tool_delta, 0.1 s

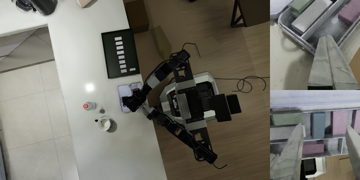R -4 1179 59, -21 97 9, -18 -13 97, 49. L 79 1213 -17, -71 41 57, 63 0 78, 0. Camera 1234, 0 100 9, 100 0 0

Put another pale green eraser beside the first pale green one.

R502481502506499501501 L491501499499497500500
